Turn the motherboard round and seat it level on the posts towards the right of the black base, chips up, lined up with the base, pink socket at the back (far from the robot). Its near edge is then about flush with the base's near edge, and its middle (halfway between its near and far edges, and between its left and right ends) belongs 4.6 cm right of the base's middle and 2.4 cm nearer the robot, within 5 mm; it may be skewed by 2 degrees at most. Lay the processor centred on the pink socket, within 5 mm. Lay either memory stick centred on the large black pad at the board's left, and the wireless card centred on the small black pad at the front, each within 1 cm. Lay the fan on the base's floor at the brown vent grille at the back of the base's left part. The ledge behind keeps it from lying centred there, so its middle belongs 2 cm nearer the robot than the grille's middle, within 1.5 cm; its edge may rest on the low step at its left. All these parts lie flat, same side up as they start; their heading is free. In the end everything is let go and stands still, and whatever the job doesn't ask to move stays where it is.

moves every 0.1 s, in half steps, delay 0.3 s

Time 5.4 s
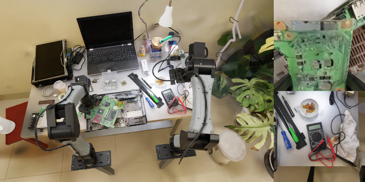C559 R549667368495589545599499514098 L426731355497600500540501592060

L580478521504606496490
L580484521502608496490
L581488518500608496490
L581488516500608496490
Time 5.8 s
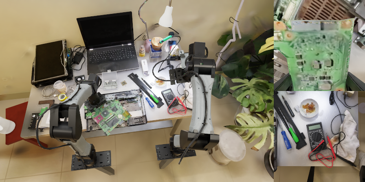C559 R549667368495589545599499514098 L437729357498600502579501561060

L581486516502608496490
L581486514502608496490
L581486514502608496490
L581488512500608498490
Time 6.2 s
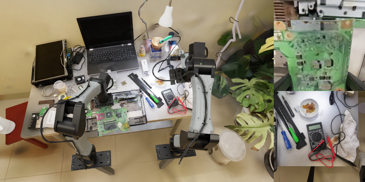C559 R549667368495589545599499514098 L449729359499600500599501513060

L581488512502608498490
L581488512502608498490
L579488513502608498490
L579488513502608500490
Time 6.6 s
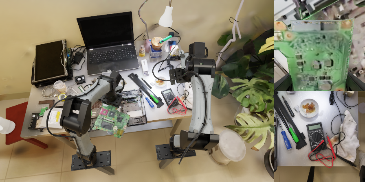C559 R549667368495589545599499514098 L461729361499600499592501462060

L575488513504604500490
L571488511504600500490
L557498510504584500490
L547512509504572500490
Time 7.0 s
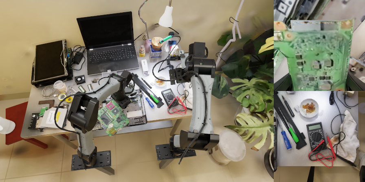C559 R549667368495589545599499514098 L473729362498600499561500421060

L531522508504548500490
L523524508504532498490
L512512503504518498490
L506506498502512500490
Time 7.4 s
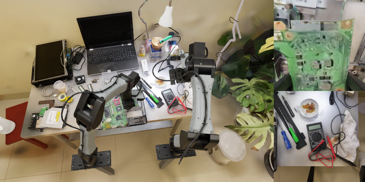C559 R549667368495589545599499514098 L480731362498600499526499403060

L503502492500508500490
L503502492500508500490
L503502492500506500490
L504502494500506500490
